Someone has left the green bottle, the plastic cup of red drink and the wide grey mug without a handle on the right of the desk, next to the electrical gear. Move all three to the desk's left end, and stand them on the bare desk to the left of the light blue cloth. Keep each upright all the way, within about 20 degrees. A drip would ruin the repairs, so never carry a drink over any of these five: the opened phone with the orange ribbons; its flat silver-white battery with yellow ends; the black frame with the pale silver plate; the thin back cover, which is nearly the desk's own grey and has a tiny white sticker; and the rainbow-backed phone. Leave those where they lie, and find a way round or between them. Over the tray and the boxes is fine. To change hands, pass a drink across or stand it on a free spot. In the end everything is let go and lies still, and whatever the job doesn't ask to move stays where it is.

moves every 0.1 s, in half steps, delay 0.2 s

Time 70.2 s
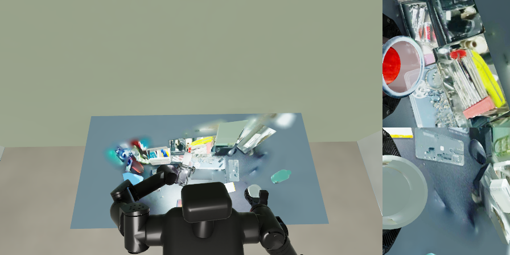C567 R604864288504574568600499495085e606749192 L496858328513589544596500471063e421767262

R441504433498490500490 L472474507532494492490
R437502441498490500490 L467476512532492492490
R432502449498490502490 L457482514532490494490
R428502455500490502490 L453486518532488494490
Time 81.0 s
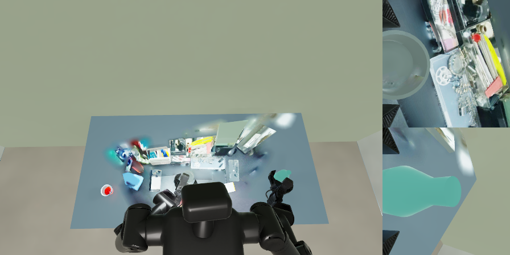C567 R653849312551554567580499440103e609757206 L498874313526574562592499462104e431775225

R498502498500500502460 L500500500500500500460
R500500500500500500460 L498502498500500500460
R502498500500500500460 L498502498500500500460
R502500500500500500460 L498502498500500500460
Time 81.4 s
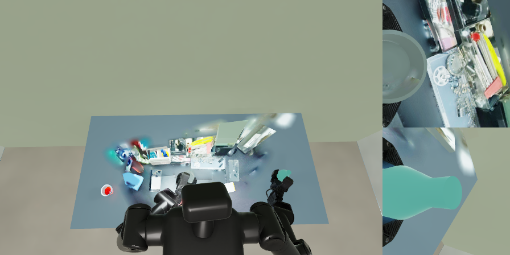C567 R654850313550555567580500440065e609758207 L499875315526574562593499462085e433776226

R502500500500500500460
R500500500500500500460
R500494500 L498496498
R500488500 L498490498
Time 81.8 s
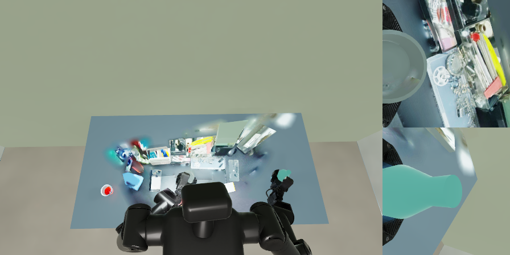C567 R654850313550555567580500440064e610758207 L499875315526574562593499462085e432776226

R502476500 L500478500
R504464504 L502468504
R506470508 L502476506
R506482506 L500488506
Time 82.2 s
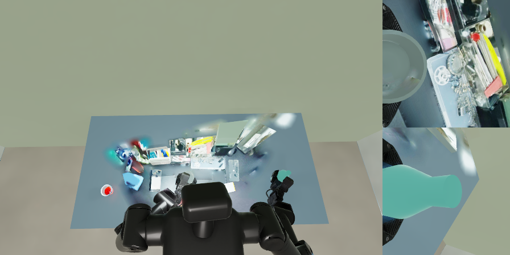C567 R653848312550556566580500440064e610757206 L499873314526575561592499462085e431775225

R504490504 L500496504
R504490506 L500496504
R504490508 L500494504
R506490508 L500494504
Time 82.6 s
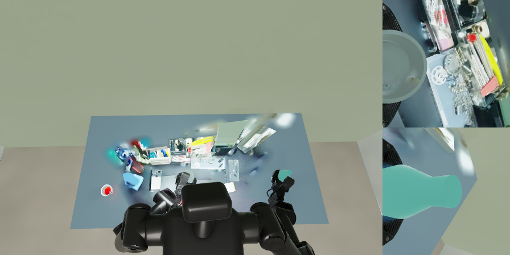C567 R653847312550556566580499440064e611755205 L499871314526575561592499462085e430775225

R506490506 L502496504
R504492506
R500496502
hold
hold
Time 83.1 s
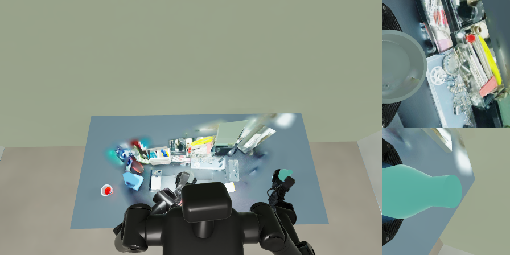C567 R654845313550555567580500440064e611755205 L499871314526574562592499462085e430775225

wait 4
R498484500 L500484500
R496468498 L500468500
R482466489500496500490 L496446504
R467474476500492500490 L490436504500498502490
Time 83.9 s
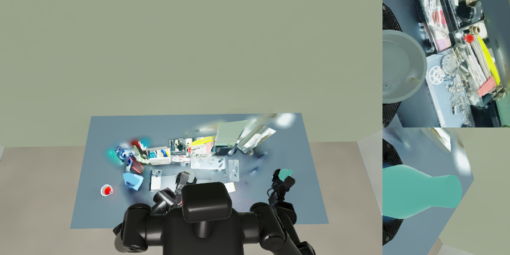C567 R654843313550555567580500440064e612754204 L499868315526574562593499462085e429774225

R442492457500486500490 L473440523502494500490
R425500444498482500490 L462454536500490500490
R407510431496480502490 L437462557500484502490
R401510427498480502490 L431458571502482500490
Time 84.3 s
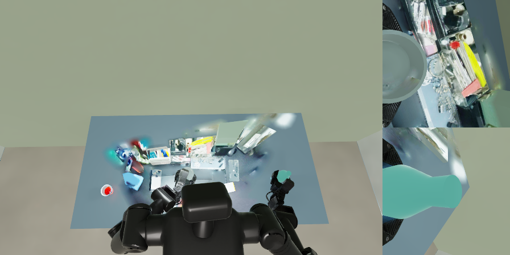C567 R646837309546553571584500446064e613748198 L496857318524574563594499465085e425773224

R399510427498480502490 L420468584502480502490
R399512427496480504490 L418480584502480502490
R399510427498480504490 L418490584502478500490
R399508429498480502490e468478460 L418496582502478500490
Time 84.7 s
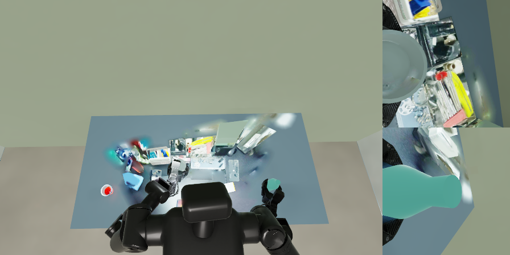C567 R627838296535553577591499459064e609742189 L482851331515575565598499478085e423772227

R399512427496480502490 L412496576500478500490
R401510429498480502490 L410494572500478500490
R399508433498480502490 L401494561502478502490e507504520
R397510433496480504490 L398496549502480502490e503502514
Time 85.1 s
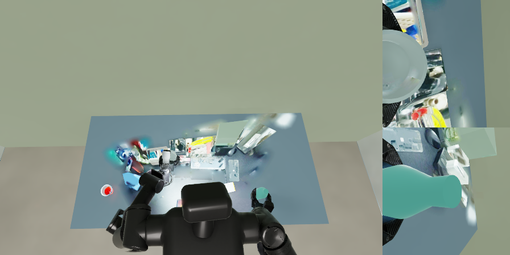C567 R607838284523553582596499474064e605738182 L465851346505575566600499494085e424773233

R395508443496480504490 L392500533500478500490
R392508449498480502490 L387498523500478500490
R388506459498480502490 L385496511500478500490
R386508464498482502490 L382498500500478502490
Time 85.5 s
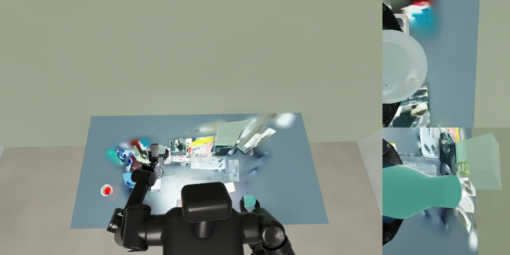C567 R587838273510554584599499489064e601736179 L445851354495574567600499509085e424773235

R385506482498482502490e468510490 L383502486500478502490
R382506494498480502490 L383502478500478502490
R385500521500480502490 L383502470498478502490
R388500539500480504490 L385504466498480502490
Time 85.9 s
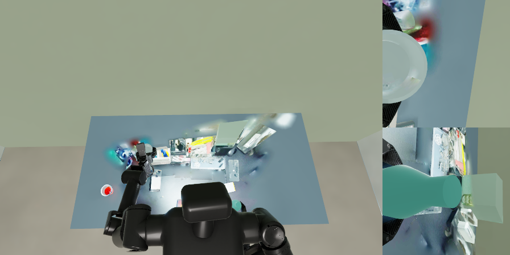C567 R565839268498554584600498504064e596737177 L423850355485574566597499524085e421772234

R399496563500480504490 L388512465500480502490
R408494578500480502490 L390522461500480502490
R419492594502480502490 L392528457498478500490
R427492601502480504490e506560550 L392526457498478500490
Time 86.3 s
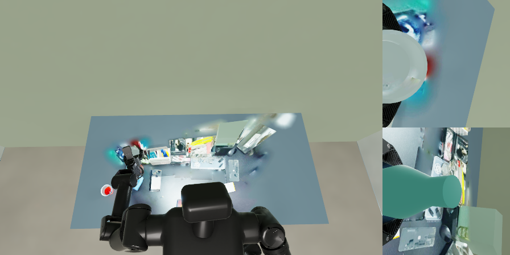C567 R545840276485556582598498519064e593743180 L401851349475574563592499538085e418770230

R427490601502480502490e503562558 L390512459500478502490
R421488598504476502490 L390504459500480502490
R410488586502478504490 L390498459498480502490
R404490578502480502490 L388498457498478502490
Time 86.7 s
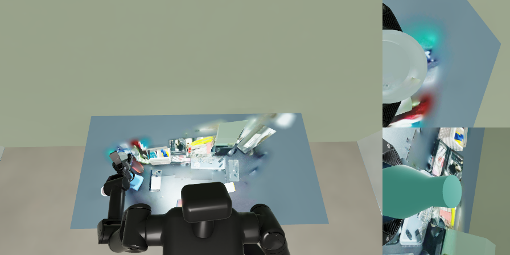C567 R531840294473556578594498533064e592754189 L381855341466574558585499552085e416769229

R389490563502478504490 L390500457500478502490e494496504
R385492555502478504490 L392504457500480500490
R390494543502480502490e474546573 L415516468500482500490
R394494535502480502490e478542575 L433524479500486502490
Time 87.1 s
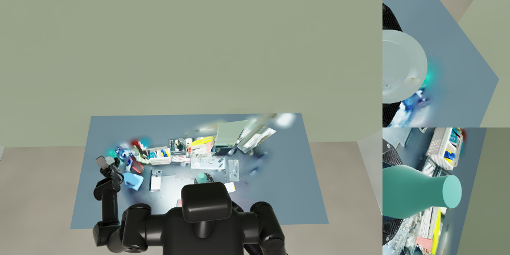C567 R513840308461556574588498547064e588765201 L359856332458574552577499564085e414767229

R419506524500484502490 L462546492500494502490
R439518517500488502490 L482564499
R466536506500494500490 L500564502
R478542501e496512536 L500550506
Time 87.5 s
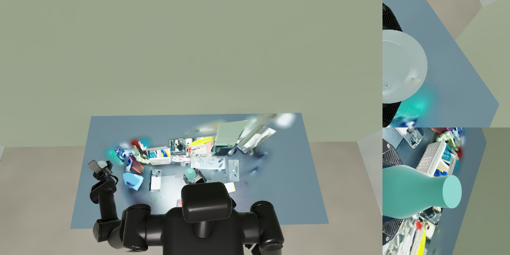C567 R497841314453555569582498557064e583773213 L348864327453574548572500570085e414768235

R486538497e504510534 L500532508
R488528497 L500526506
R490510500 L500512506
R490502498 L500502506
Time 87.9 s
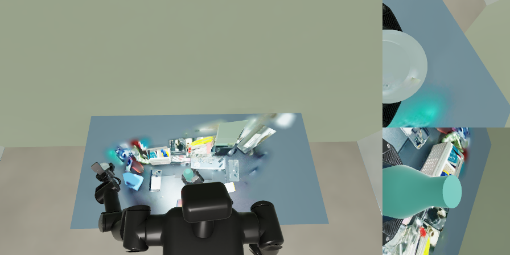C567 R494849315453555569582498558064e582775218 L348874327453574548571500570085e417769243

R490500496 L498496506
R490500496 L498498502
R490500496
R490500496
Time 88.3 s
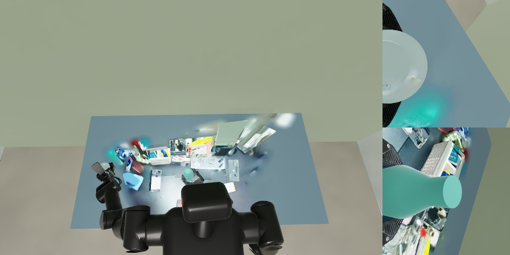C567 R494850316452555569581498558064e582775219 L348875328453574548571500570085e417769246

R492500496
R496500498
hold
hold
hold
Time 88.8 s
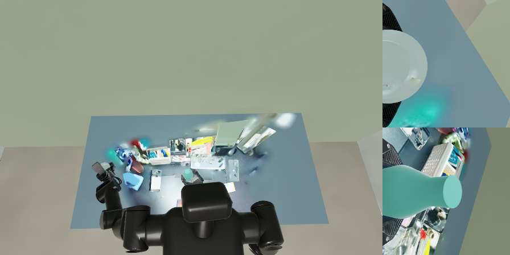C567 R493850315452555568581498558064e582775219 L348875328453574548572500570085e417769246

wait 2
R498500500500500502540 L500500500500498500519
R500500500500500502540 L500500500500498500519
R502502498500500500536 L500500500502500498518
R504506496498500498519 L502502498500500498509
R504506496498500498506 L500504494
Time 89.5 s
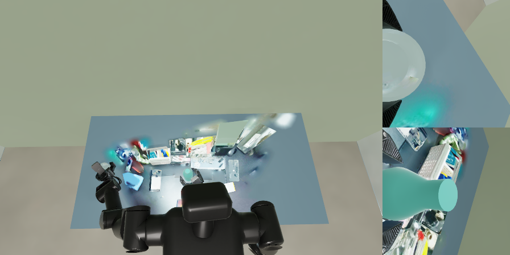C567 R492849315451554569581499558090e582775220 L347874328453574548571500570098e417769246

R504502498 L502504496
R504504498
hold
R509492488 L511488488
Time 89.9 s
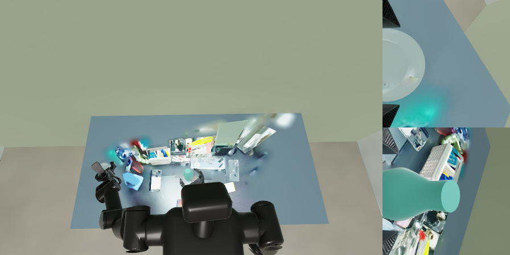C567 R493850315451555568581499559103e582775219 L347874328453574548571500570104e417769245

R517482477 L519474479
R534466456 L536448460
R547454440 L549430444
R571450433498504500500e581450446 L575428438502512502500
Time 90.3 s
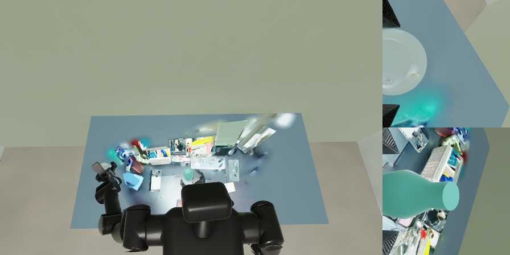C567 R495847312451554568581499559103e586773216 L350870326453574548571499571104e417769237

R589448436498506500500e587438446 L597438435502518504500
R608456459500510500500 L619462438500524504500
R617466476498514500500 L630474452502530502500
R627474488498518500500 L636480458504532502500
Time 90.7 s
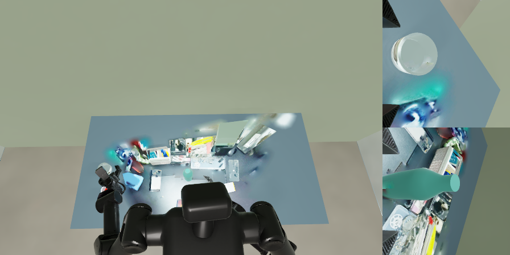C567 R510836301454554570583500556103e600763207 L366855317456572554576499565104e418766213

R626474494500518500500 L638482461504534504500
R616480494500516498500 L638484461504534502500
R604482495500514498500 L638482463504534502500
R574488496498510500500 L636480462504532502500
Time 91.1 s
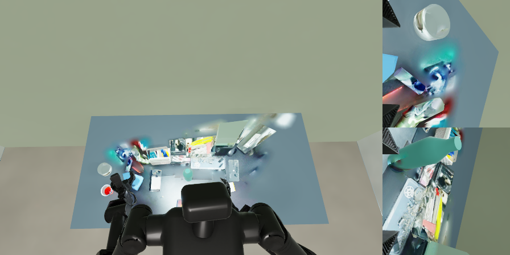C567 R534830299462554575589501545103e613751201 L392849311467568565589499545104e421759197

R554492497498506498500 L640480465504532500500
R526494497 L638480467506534500500
R510496498e496496490 L636478466506534500500
R500498500e492500492 L636478466504534500500
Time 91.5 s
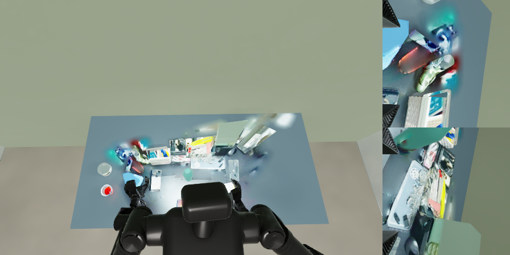C567 R548828298467555577592500539103e619743199 L419844306482564574597500524104e423753188

L636476468506534498500
L636476468506534498500e507486484
L636478466506532498500e509490488
L636474468506532498500
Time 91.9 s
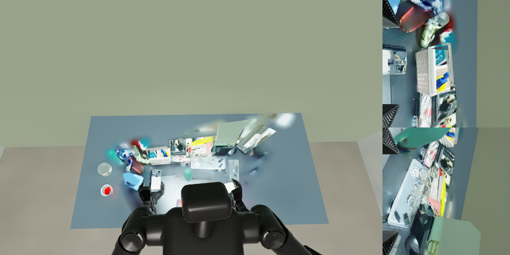C567 R549828298467555577592500539103e618742198 L446839300500561580600500499104e422748184

L636474470506534498500
L629482484506532496500
L622490496506528496500
L599508529506520498500
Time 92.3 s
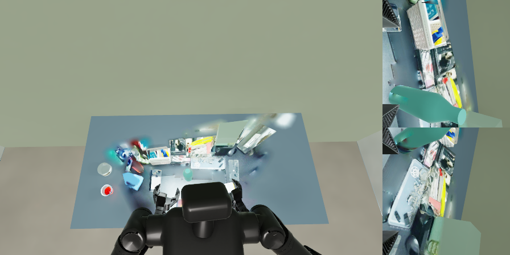C567 R549828298467555577592500539103e618742198 L472835294519557580597500476104e423748184

L582526552504512498500
L549524560504506498500
L529518553
L513510531
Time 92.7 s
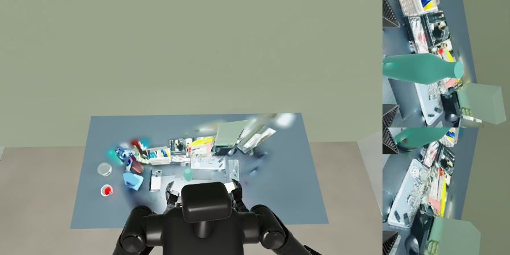C567 R549828298467555577592500539103e618742198 L491838298530555578593500464104e427756189

L507502514
L504500504
hold
hold
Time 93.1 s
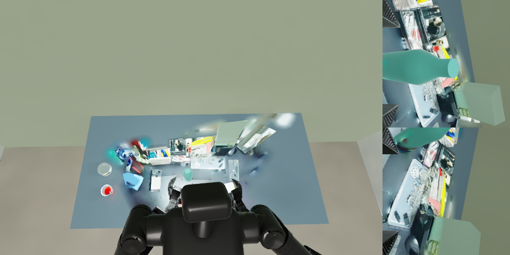C567 R549828298467555577592500539103e618742198 L493840303531554578593500464104e430761193

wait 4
L506506508
L511514519
L518524537502502502500
L522532551
L519528553
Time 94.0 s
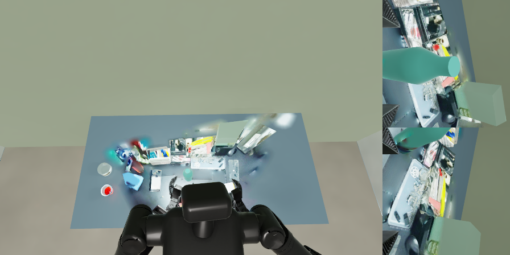C567 R549828298467555577592500539103e618742198 L495842305531555578593500463104e432763195

L516520547
L512516535
L509514528
L505506518500500500460e497510522
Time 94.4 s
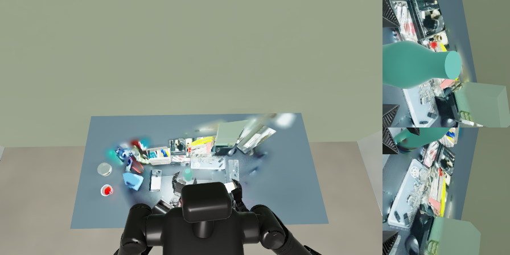C567 R549828298467555577592500539103e618742198 L498848314531554578593500463104e436769202

L502498510500500500460e491504514
L498498502502500500460
L498498500502500500460
L498502498500500500460
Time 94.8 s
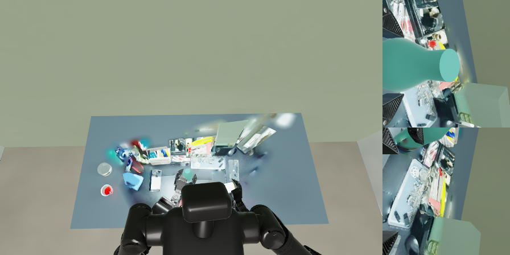C567 R549828298467555577592500539103e618742198 L499849317531554578593500463073e437771205

L500502498498500500460
L500502498500500500460
L500502498500500500460
L498496498
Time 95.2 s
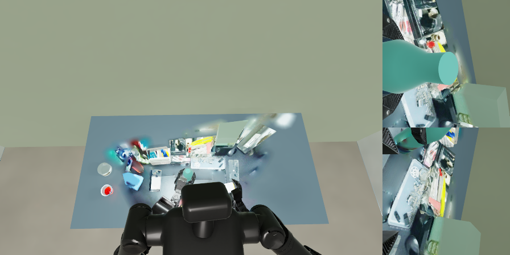C567 R549828298467555577592500539103e618742198 L499849317531554578593500463063e437771205

L500490498
L500478500
L500466504
L500468508
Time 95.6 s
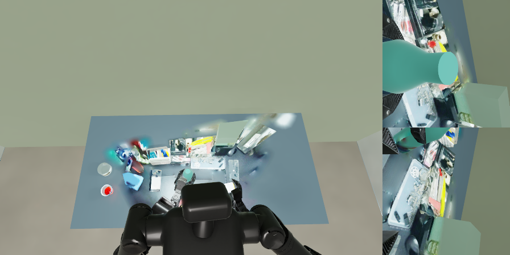C567 R549828298467555577592500539103e618742198 L499849316531555577593500463063e436770205

L500480510e490498504
L498490508e492500506
L502486510
L501484512
